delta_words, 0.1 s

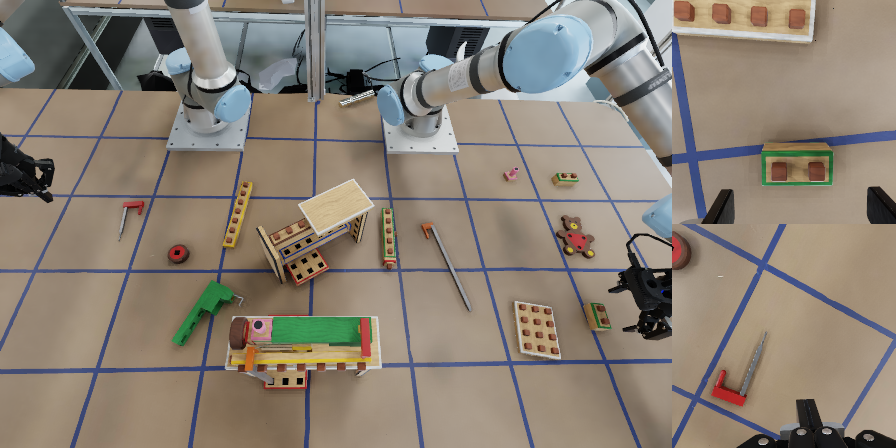R -618 601 401, 0 100 0, -86 0 -51, 0. L 709 726 195, 0 100 0, 8 0 100, 88. Camera 809, 4 87 50, 100 -4 0

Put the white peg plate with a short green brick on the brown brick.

R tipaway 0 L right 1 down 2 tipaway 0 close 1
